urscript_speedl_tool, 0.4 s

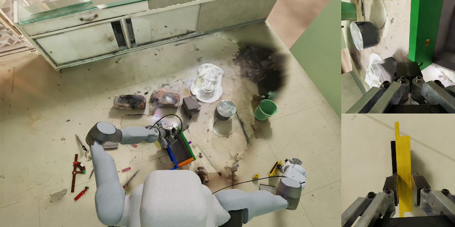R 823 1443 193, 18 97 19, 74 0 -67, 20. L 92 1330 446, 67 67 32, -61 74 -28, 0. Camera 1509, 2 91 41, 100 -2 0

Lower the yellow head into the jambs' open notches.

speedl(in_tool([0.012, -0.001, -0.049, 0.00, 0.00, 0.00]), a=5) # right
rq_move(239) # right
speedl(in_tool([0.000, 0.000, 0.000, 0.00, 0.00, 0.00]), a=5) # left
rq_move(255) # left
